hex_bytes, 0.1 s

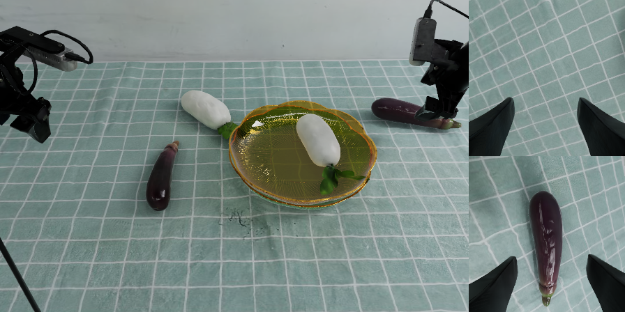R 349 444 583, -13 89 44, 31 -38 87, 72. L -318 380 440, -4 97 25, 91 14 -40, 67. Camera 521, -1 71 70, 100 1 0

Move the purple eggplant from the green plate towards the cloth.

8027FA85A7FF8017F747B80080080080080080057D
